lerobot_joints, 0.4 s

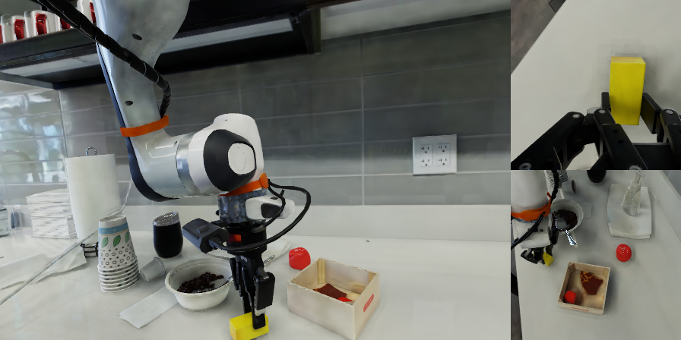R joints -5 3 -9 -158 -15 157 36, 353 -97 34, -10 -9 -99, 59 80 -13, 30. Camera -17 -312 333, 88 46 -11, 46 -89 -7
{"j1.pos": -5.5, "j2.pos": 3.4, "j3.pos": -8.6, "j4.pos": -158.4, "j5.pos": -15.2, "j6.pos": 157.2, "j7.pos": 36.5, "grip.pos": 36}

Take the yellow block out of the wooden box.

{"j1.pos": -5.5, "j2.pos": 4.1, "j3.pos": -8.9, "j4.pos": -158.8, "j5.pos": -16.9, "j6.pos": 159.3, "j7.pos": 38.2, "grip.pos": 0}
